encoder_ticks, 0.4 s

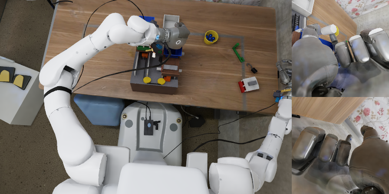R joints -67 -39 23 -63 13 16 9, 537 -647 136, 80 46 -40, -43 89 15, 27, tips -61 -143 236, -58 -179 236, -29 -143 139, -8 -144 134, 11 -149 126. L joints -10 40 57 -108 88 -54 -2, 570 -53 289, 84 -5 -54, -6 -100 1, 27, tips -65 148 220, -63 185 221, -33 153 124, -12 156 120, 8 161 112. Camera 107 43 1037, 20 2 -98, 8 -100 0
1287,1601,2315,1335,2194,2231,2149,27,-61,-143,236,-58,-179,236,-29,-143,139,-8,-144,134,11,-149,126,1930,2498,2700,824,3051,1435,2021,27,-65,148,220,-63,185,221,-33,153,124,-12,156,120,8,161,112

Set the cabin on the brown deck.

1264,1602,2331,1328,2174,2252,2139,28,-61,-143,236,-58,-178,236,-29,-143,139,-8,-144,134,11,-149,126,1928,2498,2698,824,3051,1435,2021,30,-64,148,220,-62,184,221,-33,153,124,-12,156,120,8,161,112
